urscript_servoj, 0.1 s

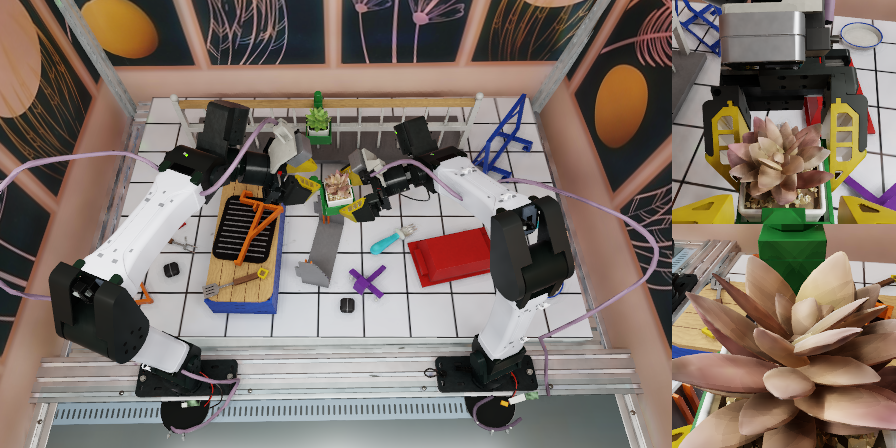R joints 21 103 75 -29 -70 -56, 312 -17 194, -17 94 -29, 98 18 -1, 60. L joints -23 86 78 -36 50 36, 303 40 279, 13 -88 -45, -99 -15 0, 35. Camera -164 1 945, 48 0 -88, -1 -100 0
servoj([0.3638, 1.7975, 1.3070, -0.5109, -1.2277, -0.9731]) # right
rq_move(91) # right
servoj([-0.4017, 1.4925, 1.3658, -0.6330, 0.8714, 0.6325]) # left
rq_move(159) # left

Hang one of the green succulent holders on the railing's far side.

rq_move(130) # right
servoj([-0.4102, 1.4985, 1.3299, -0.5944, 0.8547, 0.6043]) # left
rq_move(160) # left
